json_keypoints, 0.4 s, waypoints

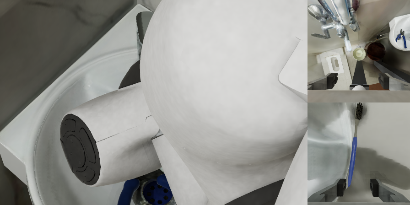R 494 -340 36, -1 -88 -47, 20 -46 86, 43. L 324 254 315, -1 2 -100, -3 -100 -2, 78. Camera 207 70 771, 40 -35 -85, -64 -77 1
{"right": {"points": [495.8, -233.6, 92.1, 487.8, -324.9, 8.4, 500.4, -354.2, 63.3]}, "left": {"points": [325.7, 251.6, 434.8, 322.5, 204.9, 313.9, 325.8, 302.9, 315.8]}}

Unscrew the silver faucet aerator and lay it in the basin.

{"right": {"points": [477.0, -194.2, 110.3, 473.9, -297.1, 41.3, 502.9, -314.2, 93.2]}}
